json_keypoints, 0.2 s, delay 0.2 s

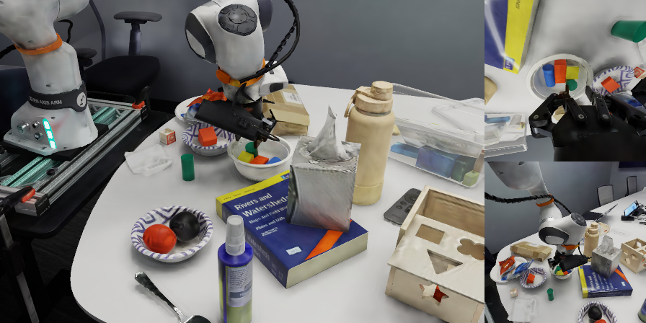R 440 72 75, -6 40 -91, -97 20 15, 46. Camera 689 -820 577, -24 82 -52, 96 28 0
{"arm": {"points": [446.9, 23.9, 185.2, 472.0, 65.3, 70.6, 408.3, 78.3, 80.2]}}

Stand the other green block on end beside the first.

{"arm": {"points": [451.2, 25.1, 168.7, 477.7, 65.6, 54.1, 413.9, 79.4, 63.1]}}
